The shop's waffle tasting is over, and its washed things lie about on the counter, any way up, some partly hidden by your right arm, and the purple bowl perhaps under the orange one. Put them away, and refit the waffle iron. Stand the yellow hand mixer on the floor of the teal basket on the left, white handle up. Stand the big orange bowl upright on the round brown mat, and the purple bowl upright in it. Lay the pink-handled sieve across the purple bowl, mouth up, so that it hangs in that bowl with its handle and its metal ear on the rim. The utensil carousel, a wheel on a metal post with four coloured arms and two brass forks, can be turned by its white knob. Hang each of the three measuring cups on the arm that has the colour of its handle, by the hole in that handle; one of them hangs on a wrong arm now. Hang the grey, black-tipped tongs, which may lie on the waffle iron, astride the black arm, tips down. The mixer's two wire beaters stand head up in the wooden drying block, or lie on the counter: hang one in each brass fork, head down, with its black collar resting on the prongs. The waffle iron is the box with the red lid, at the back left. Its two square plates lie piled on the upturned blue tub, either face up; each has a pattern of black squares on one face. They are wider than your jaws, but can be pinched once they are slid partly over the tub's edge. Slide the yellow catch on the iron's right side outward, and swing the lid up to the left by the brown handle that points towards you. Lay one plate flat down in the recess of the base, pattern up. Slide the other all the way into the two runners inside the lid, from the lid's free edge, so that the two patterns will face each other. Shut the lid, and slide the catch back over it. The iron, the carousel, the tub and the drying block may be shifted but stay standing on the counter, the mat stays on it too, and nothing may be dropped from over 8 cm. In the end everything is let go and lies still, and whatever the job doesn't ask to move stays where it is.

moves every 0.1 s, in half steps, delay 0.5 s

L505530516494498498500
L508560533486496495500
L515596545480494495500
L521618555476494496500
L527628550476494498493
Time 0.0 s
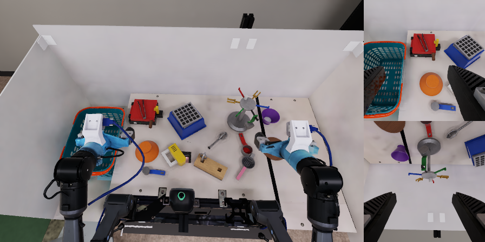C559 R579652325504564577400500505096 L437652330507564577600498493096

L531630542478494501493
L534630528480498501492
L537630518482500503495
L542630505484504505500
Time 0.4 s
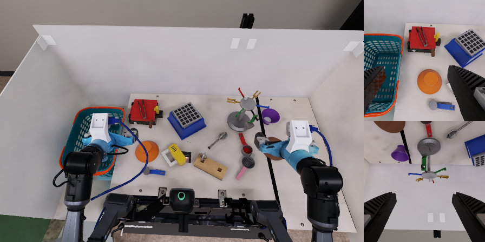C559 R579652325504564577400500505096 L439663333507570571600495495096

L542628497484504505500
L537610488486506505500
L531594486488506505500
L519554491496504504500
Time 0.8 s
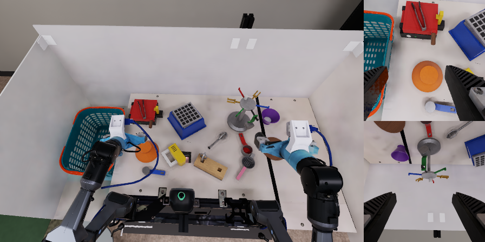C559 R579652325504564577400500505096 L444685339506580560600494498087

L510524499
L504506504
L504504504
L504504502
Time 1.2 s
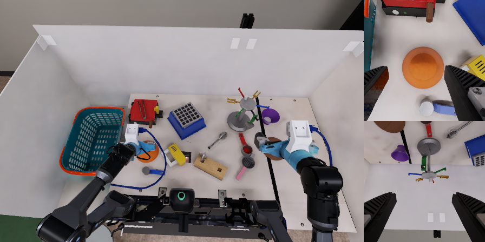C559 R579652325504564577400500505096 L450706337504586550600498496086

L504504502
L502504500
L500504500
hold
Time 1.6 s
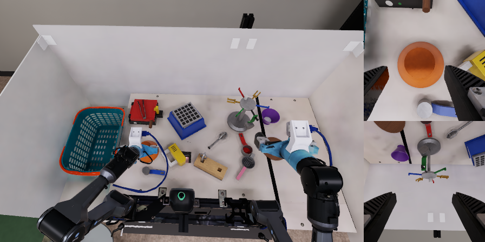C559 R579652325504564577400500505096 L451711336504587549600499495086

hold
hold
hold
L501516510
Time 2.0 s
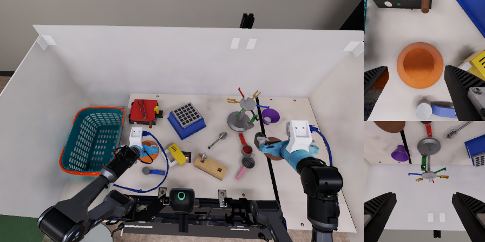C559 R579652325504564577400500505096 L452711337504587550600499494086

L501530520
L500536524
L500534524
L499526520
L499520516
L497510510
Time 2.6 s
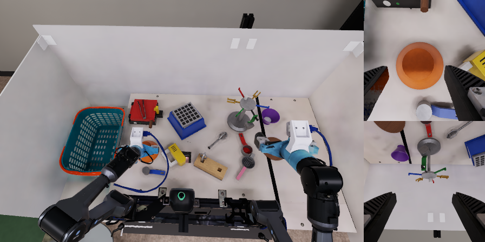C559 R579652325504564577400500505096 L452713337504587549600499494086

L498504504
L496500502500500498460
L496500502500500498460
L498500500500500500460
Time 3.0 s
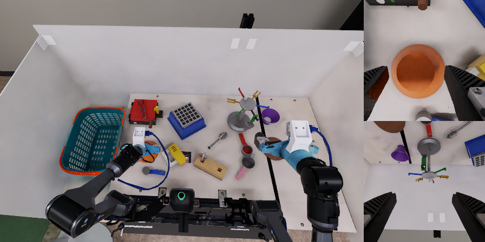C559 R579652325504564577400500505096 L453718341504587549600499493086

L500500498500498498460
L500500498500498498460
L498500498500498498460
L500480498
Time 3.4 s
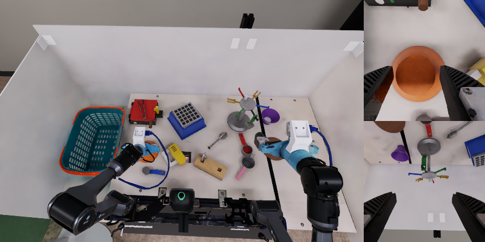C559 R579652325504564577400500505096 L452719342504587550600499493065

L502462498
L502448500
L502436506
L502450506
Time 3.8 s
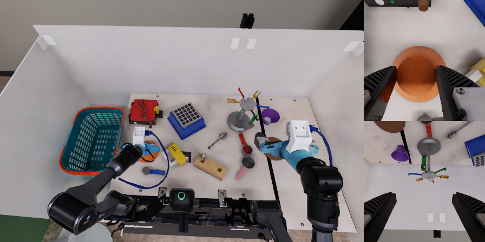C559 R579652325504564577400500505096 L452719342504587550600499493060

L502468504
L502482504
L502484506
L503484508
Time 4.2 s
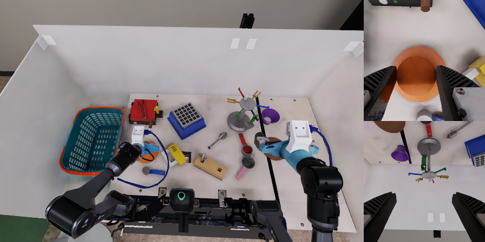C559 R579652325504564577400500505096 L452716341504588548600499494060

L504484506
L504486506
L502490504
L500496502
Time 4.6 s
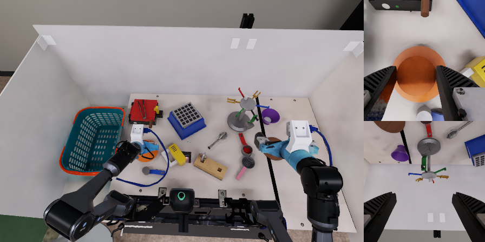C559 R579652325504564577400500505096 L452713340504588548600499494060

hold
hold
hold
L515482485493492488490
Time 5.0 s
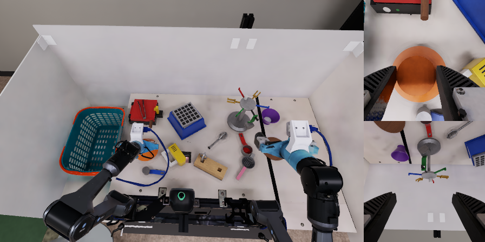C559 R579652325504564577400500505096 L452711341504587549600498494060

L528466470486484475490
L556454463478482461490
L580454465475484454490
L602456476473486450490
L611456487471488448490
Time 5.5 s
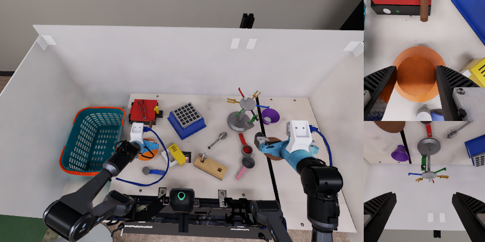C559 R579652325504564577400500505096 L452710341505587549600498494060

L622458500469490446490
L628458506467492446490
L631454516467492446490
L631450522469492446490
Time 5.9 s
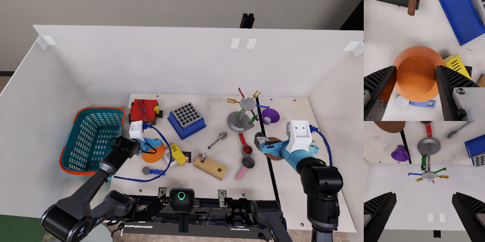C559 R579652325504564577400500505096 L462703337519589541597477505060

L628446530469492446490
L628444532469492446490
R477506523502484492494 L624440536467494446490
R453510545507466486494 L622436540467494446490
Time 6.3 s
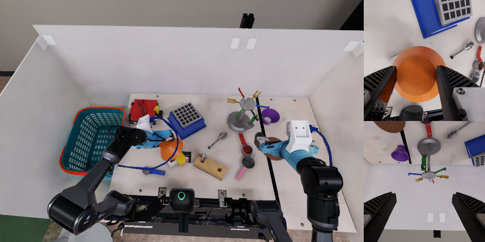C559 R579652325504564577400500505096 L481694337544585530585450516060

R432514562511454481474 L615432543467494446490
R421516569515448477476 L609428547469494444490
R406518562517444477464 L601426548469494444490
R400518556519444477475 L597424550469494444490
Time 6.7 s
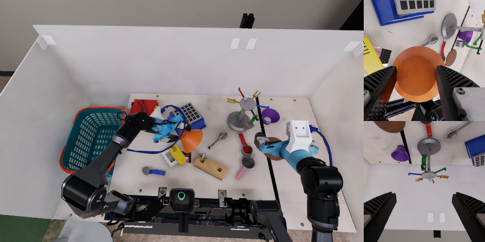C559 R578652325503564577400501503095 L502685343566572521566431530060

R399516544519448479474 L581430547471496450490
R404516534519452481485 L569438544475496454490
R412514525517458485493 L542460527482498471490
R425512519517462485500 L524482507489500483490
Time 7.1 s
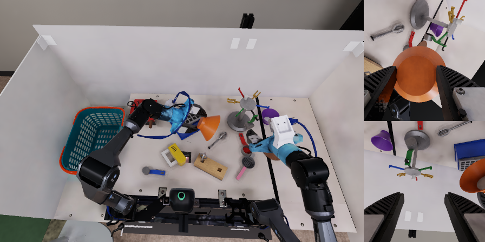C559 R567656333489561579403510479063 L520674352585551515541420544060

R451506513513476489500 L512494497492502494490
R475500508508488495500 L508498495494502496490
R490498505 L508500495496502498490
R498494506 L508502495496502498490
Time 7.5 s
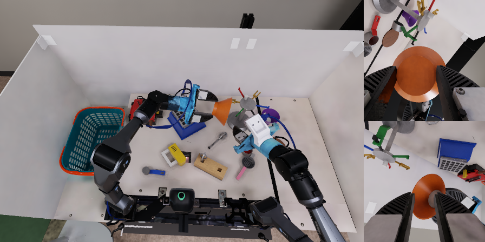C559 R550660338471556578415523452032 L532663362595529514517419556060

R500494506 L506502494
R500496506 L504500496
R500496504
R500498504
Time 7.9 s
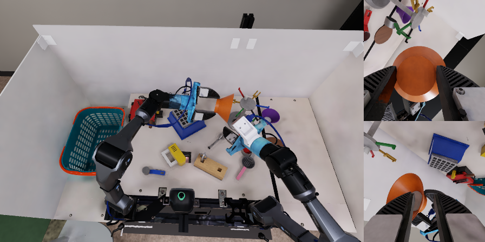C559 R543663339464555576423529443032 L534662363596526514513419558060

hold
hold
hold
hold
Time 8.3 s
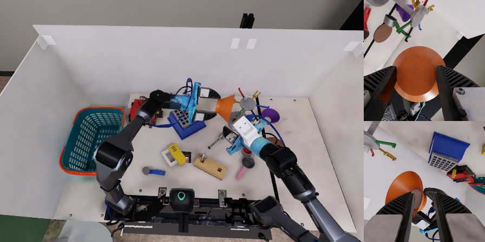C559 R543662339464554576423530443032 L534662362596525514513420559060

R497510516
R492520532502500500500
R490524537
R486524535
R486522527
R491512519
R495506510
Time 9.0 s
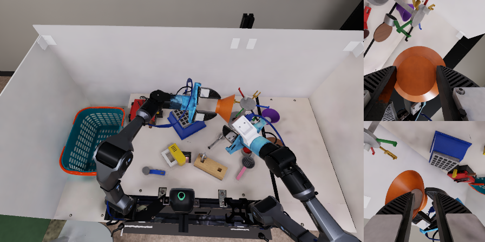C559 R543662341464553577424531443032 L535662362596525513513420559060

R498502504
R498502500500502504468
R498502500500502502468
R498502498498502504483
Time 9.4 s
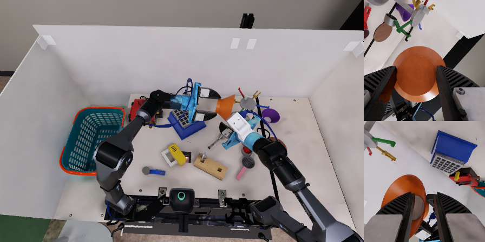C559 R541667347465553577425533443032 L535662362596525513513420559060

hold
hold
hold
hold
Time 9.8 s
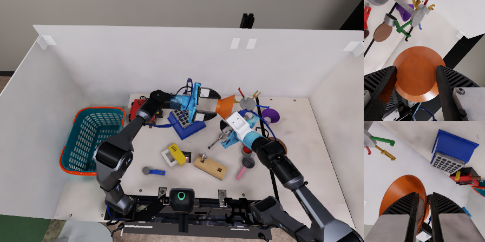C559 R540667348465553577425533443011 L535662362596525513513420559060

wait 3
L498500500500502500515
L498500500500502500515
L498500500500500500513
R500496500 L498502504
R500494502 L498502506
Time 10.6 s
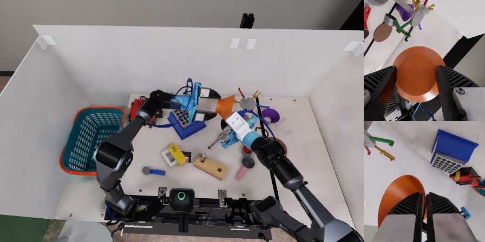C559 R540667348465553577424532443005 L535662362596525513513420559059

R500494502 L498502506
R498496502 L498504506
R498496500 L476498504
R498496500 L456492503
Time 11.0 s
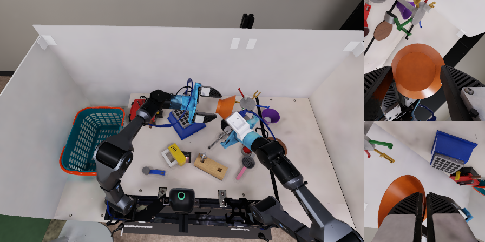C559 R540668347465554577423530444005 L535661361596525512513420559073

R498496500 L444488498
R498496500 L442482490
R500496502 L463488486
R500496502 L481496485
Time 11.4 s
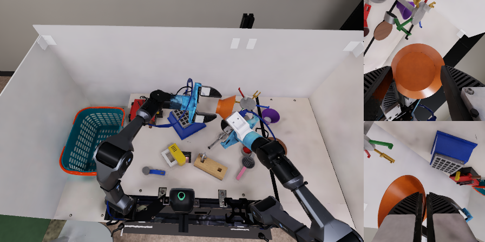C559 R540668347465554577423530444005 L535662362596525512513420559074

R500496500 L493502490
L499504488
L499502490
L499502490
